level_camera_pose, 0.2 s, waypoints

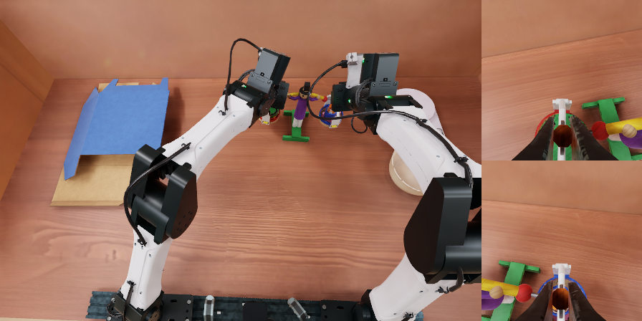R 247 563 481, -5 65 76, 100 0 7, 13. L 59 568 502, 21 65 73, 96 0 -28, 13. Camera 752, -4 90 44, 100 4 0
R562641370495565576600500507013 L515642375521565573596500472013

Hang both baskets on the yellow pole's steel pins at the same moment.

R562641370495565576600499507000 L515641376521565573596500472000
